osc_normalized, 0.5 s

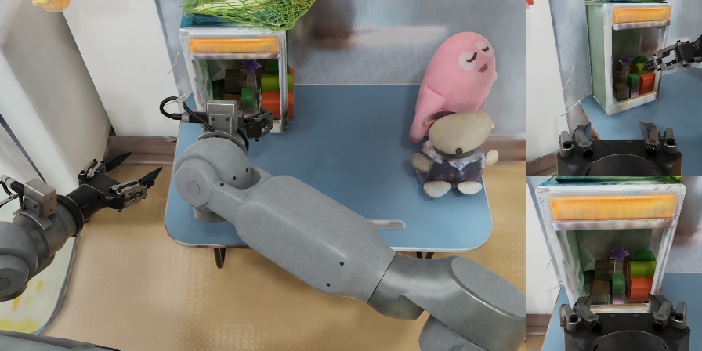R 622 15 149, 83 12 -54, 14 -99 0, 79. L 494 168 125, 87 -28 -40, -31 -95 0, 69. Camera 36 -192 870, 53 16 -84, 21 -98 -6

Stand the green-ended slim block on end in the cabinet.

done
